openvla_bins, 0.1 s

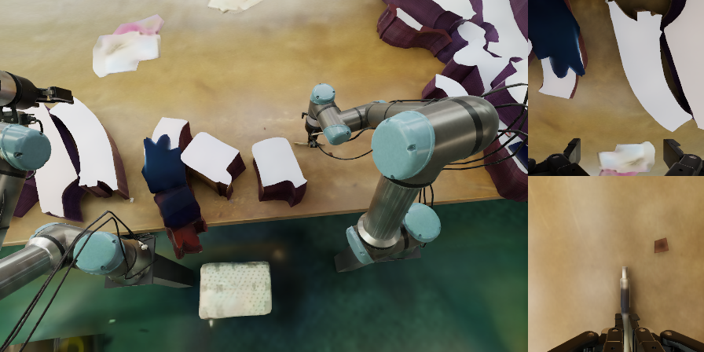R 194 -137 1198, 1 41 91, -4 91 -41, 9. L -569 -202 785, -4 -9 100, -99 10 -3, 87. Camera 1058, -1 -41 -91

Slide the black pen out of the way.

118 110 136 128 126 123 0 128 128 128 128 128 128 255
